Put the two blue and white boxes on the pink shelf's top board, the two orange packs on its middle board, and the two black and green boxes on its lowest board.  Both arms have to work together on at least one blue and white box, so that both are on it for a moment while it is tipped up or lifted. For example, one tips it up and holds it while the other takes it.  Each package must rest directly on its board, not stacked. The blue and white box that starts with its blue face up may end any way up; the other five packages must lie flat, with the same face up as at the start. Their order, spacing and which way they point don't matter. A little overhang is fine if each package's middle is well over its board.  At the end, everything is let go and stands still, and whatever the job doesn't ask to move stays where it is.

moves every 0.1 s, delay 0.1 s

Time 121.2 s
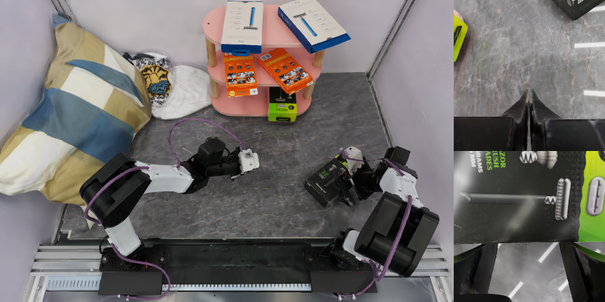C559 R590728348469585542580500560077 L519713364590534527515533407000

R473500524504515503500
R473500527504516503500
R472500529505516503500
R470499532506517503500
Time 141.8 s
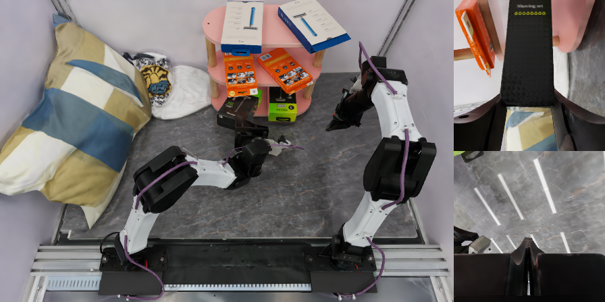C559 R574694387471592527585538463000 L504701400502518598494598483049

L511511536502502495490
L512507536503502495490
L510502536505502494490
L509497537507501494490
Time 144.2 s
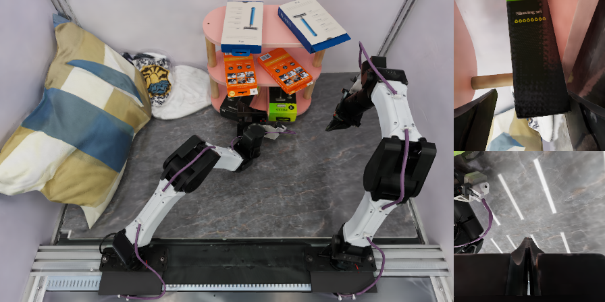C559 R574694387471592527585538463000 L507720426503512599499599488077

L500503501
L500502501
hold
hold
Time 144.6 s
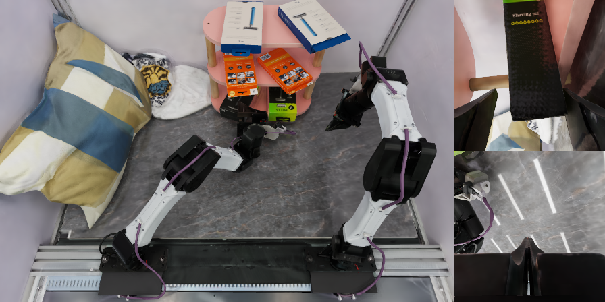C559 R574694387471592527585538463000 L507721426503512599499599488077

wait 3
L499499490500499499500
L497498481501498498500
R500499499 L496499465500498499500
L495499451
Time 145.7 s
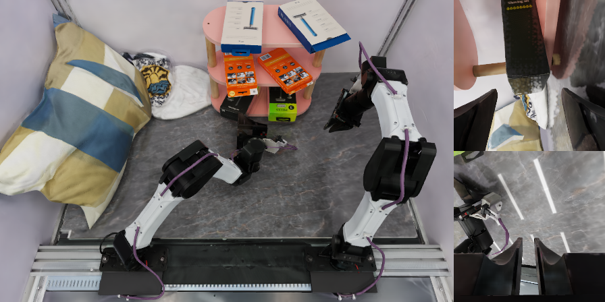C559 R574694387471592527585538463019 L507721413505513599496599487077

R500497502500500500537 L494470491501497497505
R500497502500500500523 L493479492500497498505
R500497503500500500537 L494488490499497499506
R500497504500500500522 L495490489498497500500
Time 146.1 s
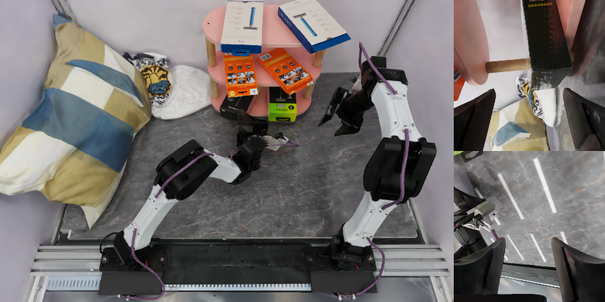C559 R574694386471592526585537463061 L507715412505512599498599488082

R500498502501500500521 L496482485499497499500
R501500501501500500507 L497474482
R501499500501500500505 L497473484500498497500
L497476487501498497500
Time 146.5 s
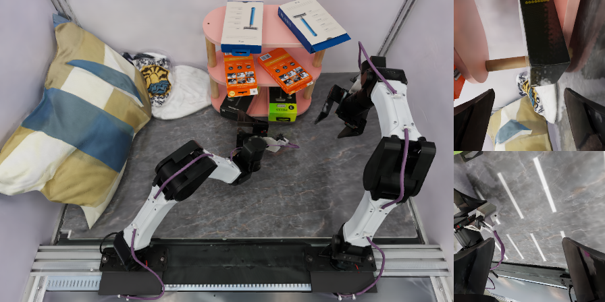C559 R574695387471592526585537463085 L507714410505513599496599487084

L495484491500498497500
L494492492
L494493492
L494492492
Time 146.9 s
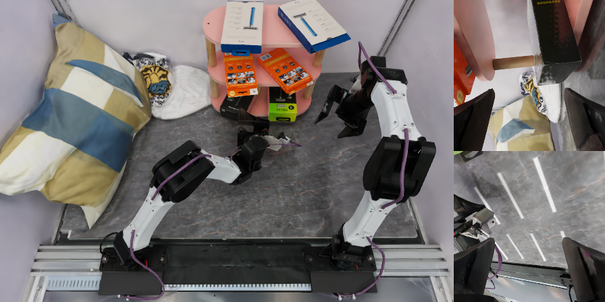C559 R574695387471592526585537463085 L507711409505512599497599488084

L495491493
L498491495
L500494497
hold
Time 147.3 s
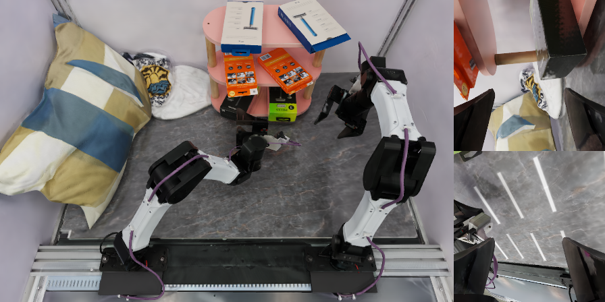C559 R574695386471592525585537463085 L506708408504512599499599488084

R501498501 L500504500
R501498501 L500505500
R500498501 L500504500
L500503500
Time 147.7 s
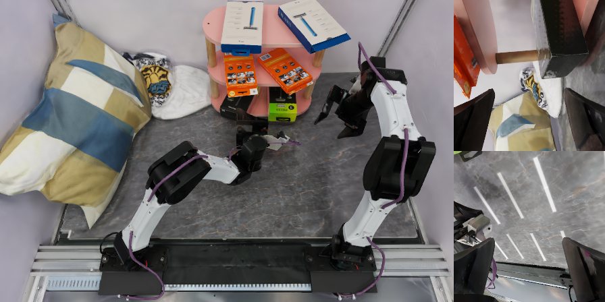C559 R574695387471592526585537463085 L506708407503513599500599487084

L500503500
L500503501
L500502501
L500502501
L500502501
L500502501
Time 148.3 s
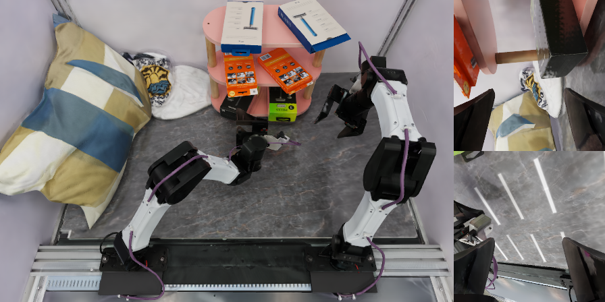C559 R574694387471592526585538463085 L506708407503513599499599487084

L501502501
L501502500
L501502500
L500502500
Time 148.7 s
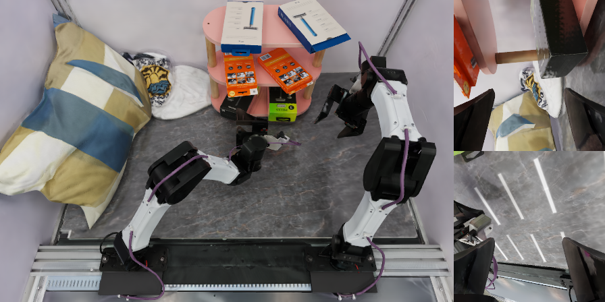C559 R574694387471592526585538463085 L506708407503513599499599487084

L501502501
L500502501
L500502501
hold
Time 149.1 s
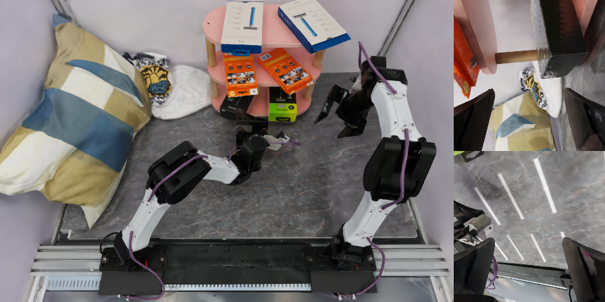C559 R574694387471592526585538463085 L506708407503513599499599487084

hold
hold
hold
hold
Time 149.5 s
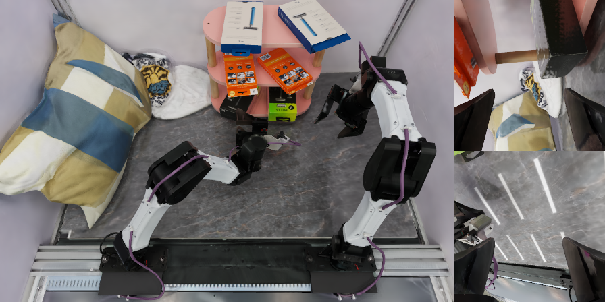C559 R574694387471592526585538463085 L506708407503513599499599487084

done
